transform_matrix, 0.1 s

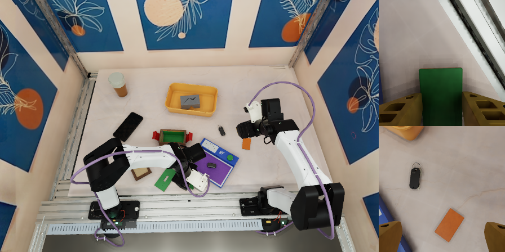R 293 -257 151, 53 20 -82, 33 -94 -1, 74. L 107 1 16, -15 -20 -97, -84 54 2, 36. Camera -172 -12 961, 51 0 -86, -2 -100 -2
right matrix: 0.779 0.333 0.531 0.293 0.269 -0.943 0.196 -0.257 0.566 -0.010 -0.824 0.151; gripper: 0.074
left matrix: -0.518 -0.842 -0.153 0.107 -0.817 0.540 -0.205 0.001 0.255 0.019 -0.967 0.016; gripper: 0.036

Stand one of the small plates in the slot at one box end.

right matrix: 0.779 0.334 0.531 0.292 0.270 -0.943 0.197 -0.257 0.566 -0.010 -0.824 0.151; gripper: 0.075
left matrix: -0.652 -0.756 -0.055 0.123 -0.693 0.624 -0.360 -0.004 0.307 -0.196 -0.931 0.080; gripper: 0.025
